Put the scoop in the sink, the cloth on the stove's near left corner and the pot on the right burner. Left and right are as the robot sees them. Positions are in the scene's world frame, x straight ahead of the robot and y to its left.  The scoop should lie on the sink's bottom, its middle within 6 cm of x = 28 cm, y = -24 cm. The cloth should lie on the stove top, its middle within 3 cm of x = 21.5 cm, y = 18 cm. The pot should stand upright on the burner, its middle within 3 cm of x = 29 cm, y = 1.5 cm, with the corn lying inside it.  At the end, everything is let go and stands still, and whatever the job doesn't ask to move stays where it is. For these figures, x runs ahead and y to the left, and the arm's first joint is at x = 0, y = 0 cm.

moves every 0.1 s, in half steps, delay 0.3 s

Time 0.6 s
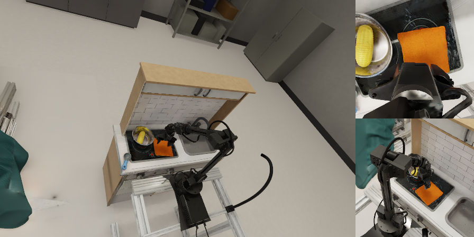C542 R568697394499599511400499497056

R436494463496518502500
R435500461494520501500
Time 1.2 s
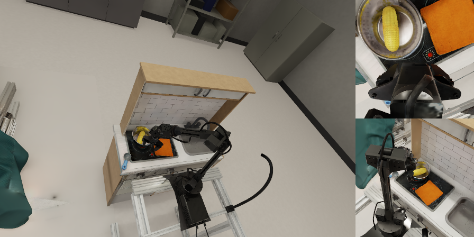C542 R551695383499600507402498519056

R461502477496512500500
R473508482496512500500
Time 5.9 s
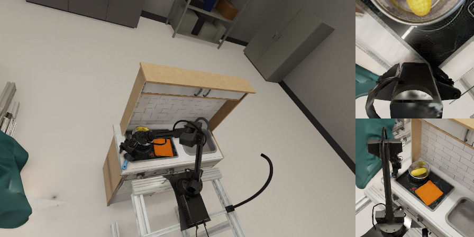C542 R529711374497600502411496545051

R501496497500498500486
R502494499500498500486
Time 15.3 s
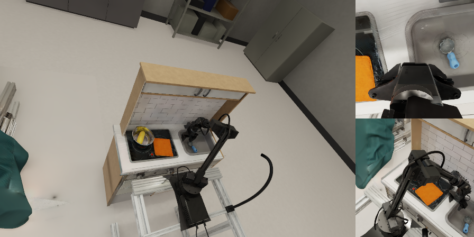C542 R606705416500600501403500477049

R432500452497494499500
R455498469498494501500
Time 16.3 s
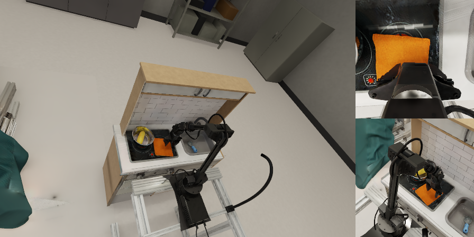C542 R581705401500600502404500473049

R473510473
R476518479
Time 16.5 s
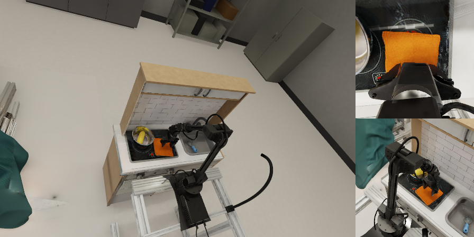C542 R576705398500600501404500472049

R479522477
R485520479
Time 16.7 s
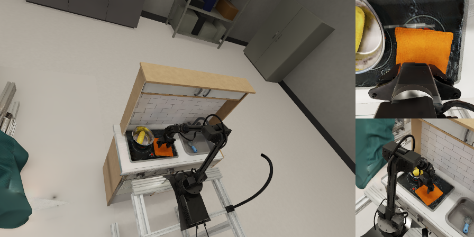C542 R572705396499600502404500471049

R488518481496498497500
R491516482
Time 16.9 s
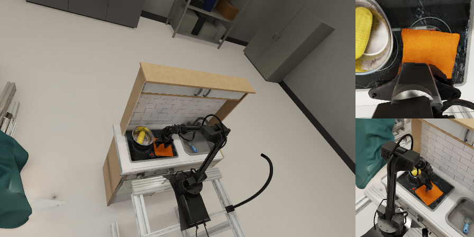C542 R569706395498600504404499471049

R492514484
R492514484
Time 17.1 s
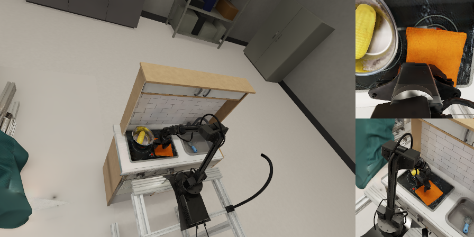C542 R567707394498600504405499470049

R492514484
R494512485496498497500
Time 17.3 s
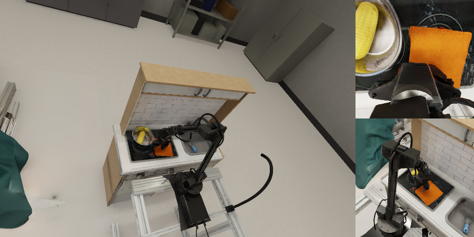C542 R566709394498600504405499470049

R496508488
R500504491
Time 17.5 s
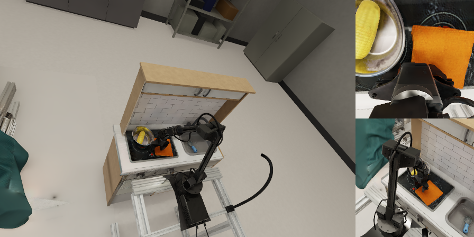C542 R565710393498600503405499470049

R501504493
R501502493
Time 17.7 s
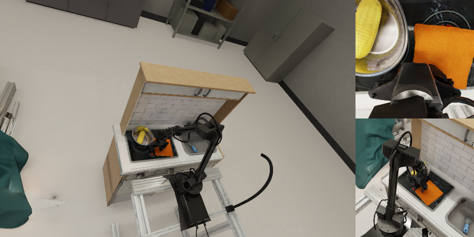C542 R565710392499600503405499470049

R501502493
R501502493
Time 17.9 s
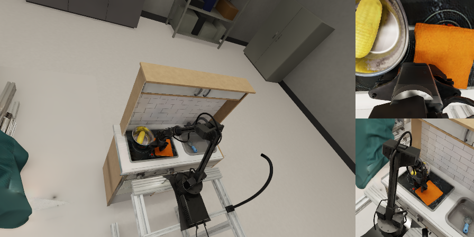C542 R565711392499600503405500469049

R502502495
R501502497
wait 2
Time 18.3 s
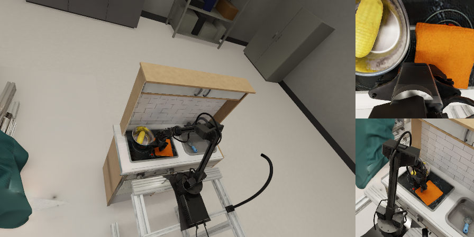C542 R564711392499600503405500469049

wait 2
R501506497
R502508499
R500506500
R500506500
R500504500
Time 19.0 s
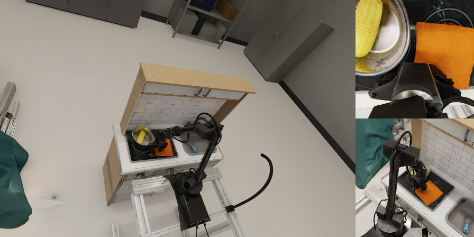C542 R565711392499600502405500469049

R500504500
R500504500
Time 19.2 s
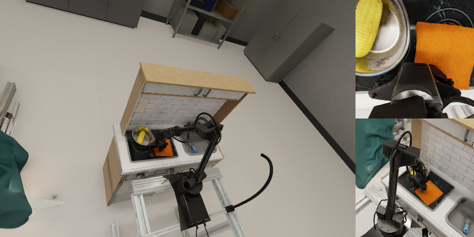C542 R564711392499600502405500469049

R500504500
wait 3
R500502500500498500460
R501502497500500500460
R499500498500500500465
R498502496498500501481
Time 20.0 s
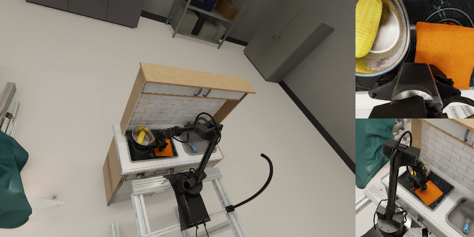C542 R565711392499600502405500469042

R505504497497502499492
R506502499497502499492
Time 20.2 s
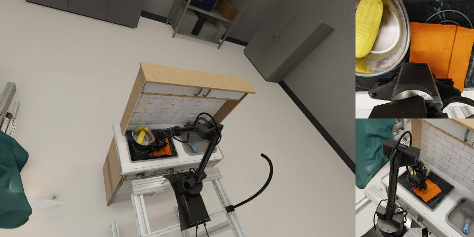C542 R564711392498600503405500468014

R504502498497500499492
hold
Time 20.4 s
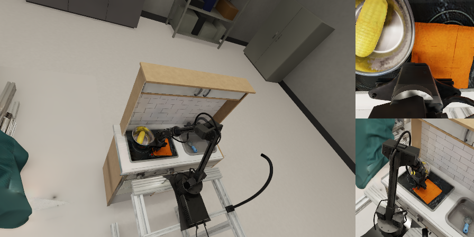C542 R563711392498600504405499468009

hold
hold
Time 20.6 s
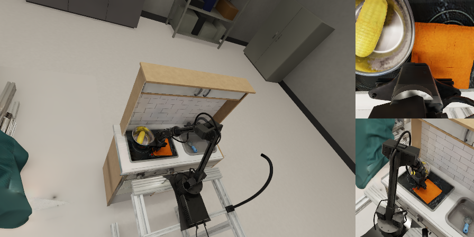C542 R563711392498600504405499468009

hold
R510478479500490500492
R520456460500480500492
R507462440500480500492
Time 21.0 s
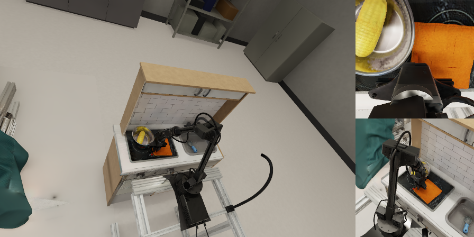C542 R563711392498600503405499468009

R482474439505482504492
R474484450505482504492
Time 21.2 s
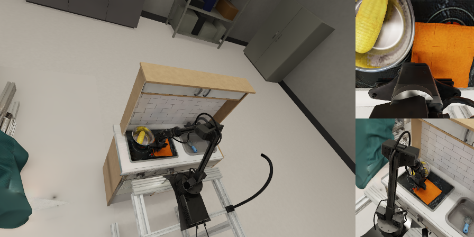C542 R566711389499600501407500464009

R457488468506490504492
R432488481507496505492
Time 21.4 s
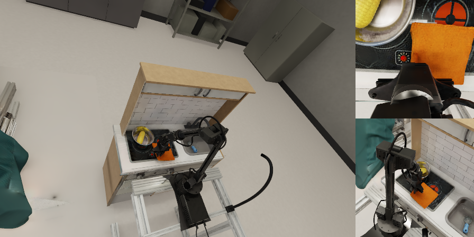C542 R567709382501600499409500459009

R420488480505494506492
R417492482505494504492
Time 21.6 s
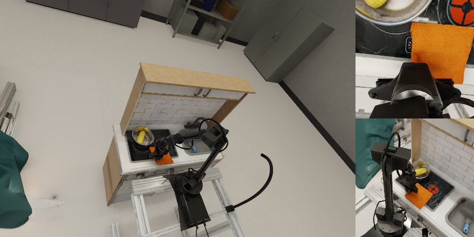C542 R565708376502600498410501456009

R418496481504494503492
R424496483505494504492
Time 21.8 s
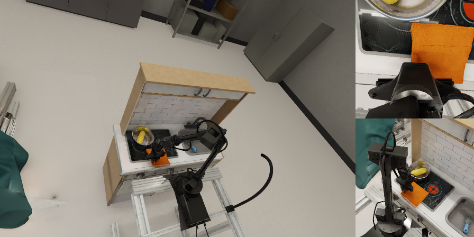C542 R560708373501600499410500456009

R447492489503496505492
R456494493503496505492
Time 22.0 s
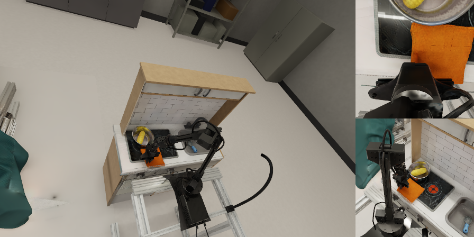C542 R552708371501600499410500456009

R455496496
R456496493
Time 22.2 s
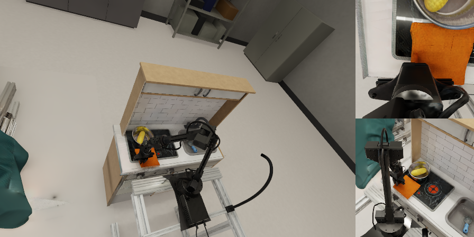C542 R546709369501600499411500455009

R461494495
R467492497
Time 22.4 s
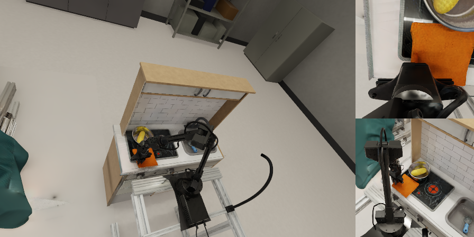C542 R543710368500600499411500455009

R471490497
R472490499
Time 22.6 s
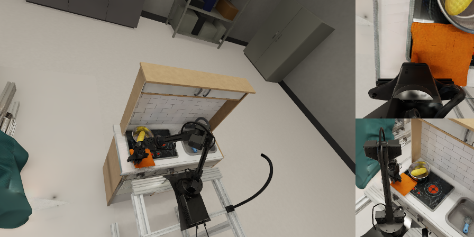C542 R540710367500600499411500455009

R472492499
R472492499
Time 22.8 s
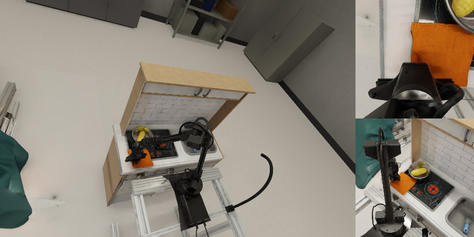C542 R538711367500600499411500455009

R476492497
R481492498
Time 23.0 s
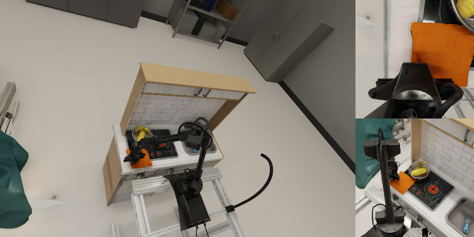C542 R537711366500600499411500455009

R487490500
R488490499
